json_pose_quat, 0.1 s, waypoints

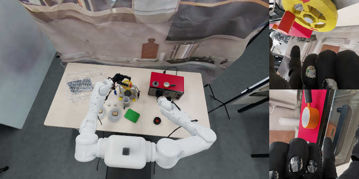R 509 -280 201, 31 -56 -77, -88 -48 0, 51, tips -22 -122 197, -14 -193 196, -4 -127 90, 6 -125 86, 10 -127 69. L 549 50 291, -21 -79 -57, 97 -26 0, 39, tips -33 134 191, -26 178 185, -11 134 94, -1 132 79, 10 126 67. Camera -47 -36 1305, 46 2 -89, 7 -100 1
{"right": {"position": [0.509, -0.280, 0.201], "rotation": [0.174, 0.808, -0.480, 0.294], "gripper": 0.051, "thumb": [-0.022, -0.122, 0.197], "index": [-0.014, -0.193, 0.196], "middle": [-0.004, -0.127, 0.090], "ring": [0.006, -0.125, 0.086], "little": [0.010, -0.127, 0.069]}, "left": {"position": [0.549, 0.050, 0.291], "rotation": [0.282, 0.703, 0.541, -0.366], "gripper": 0.039, "thumb": [-0.033, 0.134, 0.191], "index": [-0.026, 0.178, 0.185], "middle": [-0.011, 0.134, 0.094], "ring": [-0.001, 0.132, 0.079], "little": [0.010, 0.126, 0.067]}}

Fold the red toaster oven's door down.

{"right": {"position": [0.510, -0.281, 0.196], "rotation": [0.172, 0.810, -0.477, 0.294], "gripper": 0.050, "little": [0.010, -0.126, 0.069]}, "left": {"rotation": [0.283, 0.700, 0.541, -0.370], "gripper": 0.041, "thumb": [-0.032, 0.135, 0.191], "index": [-0.025, 0.177, 0.185]}}
